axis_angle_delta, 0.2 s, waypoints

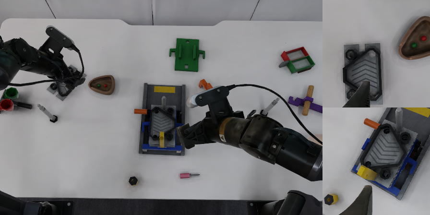R 211 -91 238, 40 38 -84, 44 -88 -19, 93. L 404 275 178, 37 -19 -91, -59 -80 -7, 99. Camera -1 1 858, 38 0 -92, -1 -100 0

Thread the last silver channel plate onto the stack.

right position: -1.0 -1.4 0.7; rotation: 0.39 -0.70 0.60 9.0; gripper: 9.3
left position: 1.6 3.1 -2.4; rotation: -0.11 0.98 0.16 3.0; gripper: 9.9
